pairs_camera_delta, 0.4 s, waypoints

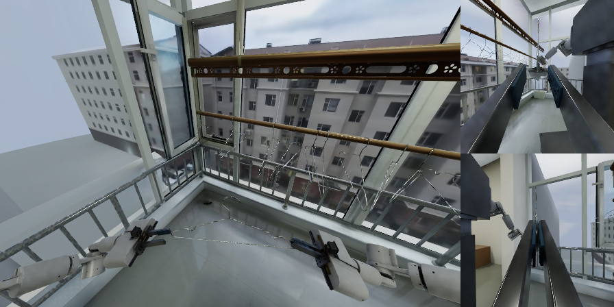R 194 267 433, -90 -42 -9, 13 -47 88, 2. L -226 283 500, 94 -25 -25, -10 47 -88, 28. Base. Camera 470, 0 -88 -47

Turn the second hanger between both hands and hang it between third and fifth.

R: position x=+0 y=+0 z=+0 rotation rx=+0.0 ry=+0.1 rz=-0.1 grip=-2 | L: position x=+48 y=-12 z=-17 rotation rx=-0.2 ry=-0.1 rz=+0.0 grip=+1 | base forward=+0 left=+0 turn_left=+0.0
